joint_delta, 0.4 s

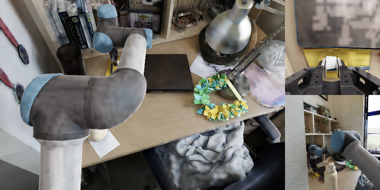R joints -162 -34 54 -111 -90 84, 741 383 40, 1 0 -100, -91 -41 -1, 19. Camera 154 1 787, 50 20 -84, 37 -93 0

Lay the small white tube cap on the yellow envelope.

R501503498504499503518
